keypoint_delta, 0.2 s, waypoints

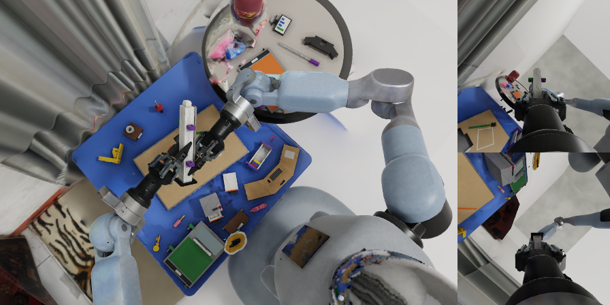R -108 979 104, -63 0 -78, 55 -71 -45, 30. L -110 934 170, 64 1 77, 56 -70 -45, 30. Camera 1304, 0 99 15, 100 0 0

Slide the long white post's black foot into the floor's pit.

R500500500516479486483521513 L500500500507491494493508505
